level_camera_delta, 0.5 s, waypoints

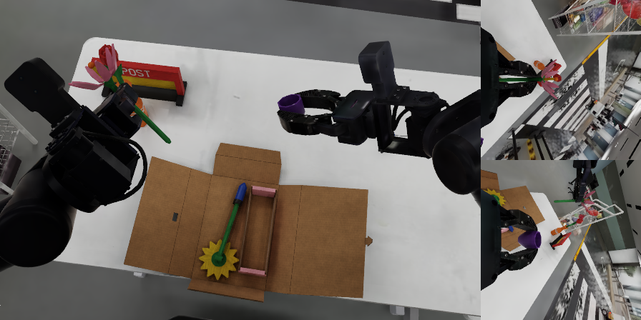R 95 676 372, -74 54 40, 59 24 77, 43. L -202 601 356, -10 64 76, 78 -43 46, 10. Camera 926, 0 93 37, 100 0 0

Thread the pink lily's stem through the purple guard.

R421444525512471513457 L584424532523525507490
